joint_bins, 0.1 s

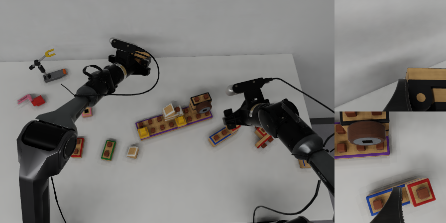R joints 14 80 -52 -6 39 6, 323 -232 147, 45 6 -89, 21 -98 4, 74. L joints -17 130 -93 69 -10 -67, 575 59 94, 75 -45 -49, -48 -88 7, 63. Camera 5 1 853, 43 -3 -90, -6 -100 1

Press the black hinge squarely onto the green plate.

124 125 130 130 130 124 184 129 125 130 124 130 128 130
